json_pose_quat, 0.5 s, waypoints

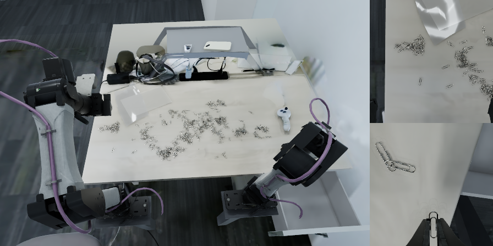R 135 -435 50, -2 1 -100, -99 -16 2, 5. L 275 290 321, 49 -1 -87, -1 -100 1, 90. Camera -135 16 867, 52 -3 -85, -7 -100 0
{"right": {"position": [0.135, -0.435, 0.050], "rotation": [0.000, 0.762, -0.648, -0.012], "gripper": 0.005}, "left": {"position": [0.275, 0.290, 0.321], "rotation": [0.005, 0.968, -0.005, 0.251], "gripper": 0.090}}

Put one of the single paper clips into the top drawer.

{"right": {"position": [0.020, -0.511, 0.036], "rotation": [0.029, 0.739, -0.672, 0.026], "gripper": 0.000}}
